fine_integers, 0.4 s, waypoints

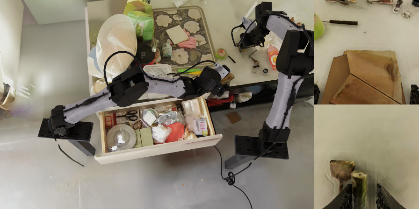R 497 -362 452, 24 9 -97, 37 -93 1, 25. L 304 -240 450, 64 -63 -44, -71 -71 -1, 89. Camera -261 19 1340, 41 2 -91, 9 -100 2
49673,-36151,45220,-30197,-5824,-3959,2531,30363,-24002,45040,21867,-9125,13769,8877

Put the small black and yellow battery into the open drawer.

49069,-36363,44723,-30268,-5702,-3540,907,30368,-24015,48151,21926,-9169,13753,8952
